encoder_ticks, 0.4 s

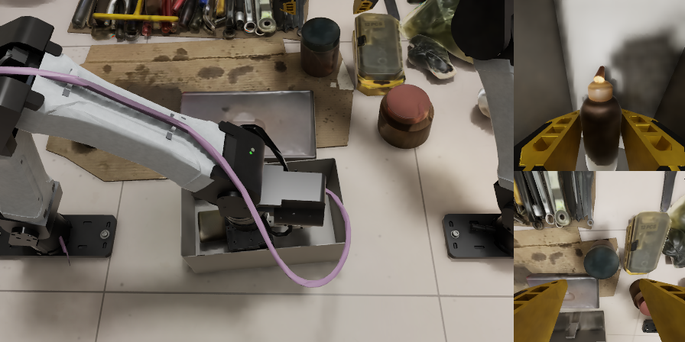R joints 40 126 126 -84 4 40, 344 -81 153, 11 1 -99, 0 -100 -1, 94. L joints -93 106 67 -51 -13 -11, 18 38 29, 22 -2 -97, -97 -14 -22, 45. Camera -258 -6 707, 47 5 -88, 2 -100 -5
2506,3478,3476,1090,2088,2508,94,986,3249,2806,1473,1899,1917,45

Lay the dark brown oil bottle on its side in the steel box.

2506,3478,3476,1090,2088,2508,94,991,3235,2779,1495,1887,1928,41
